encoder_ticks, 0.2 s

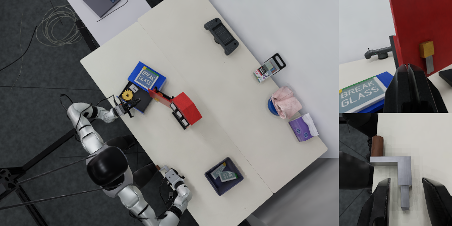R joints -15 -80 37 -3 31 -15 58, 181 -165 33, -3 71 -70, 100 3 -1, 29. L joints -7 73 -55 -7 -21 -54 51, 266 203 141, 96 -20 22, -16 -97 -19, 0. Camera 229 -99 1504, 9 12 -99, 80 -60 0
1874,1137,2465,2018,2399,1882,2709,29,1966,2882,1422,1974,1804,1434,2634,0

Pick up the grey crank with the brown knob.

1865,1161,2479,2011,2376,1903,2694,29,1966,2882,1422,1974,1804,1434,2634,0
